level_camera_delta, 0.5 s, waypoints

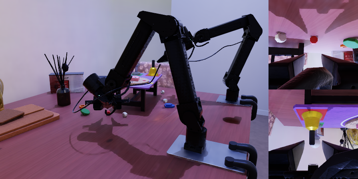R 139 161 1224, -81 54 24, -29 0 -96, 41. L -111 311 909, -7 50 86, -100 1 -9, 36. Camera 362, 0 25 97, 100 0 0

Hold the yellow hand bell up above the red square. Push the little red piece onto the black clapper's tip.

R472517509500500500499 L497538512500499500501
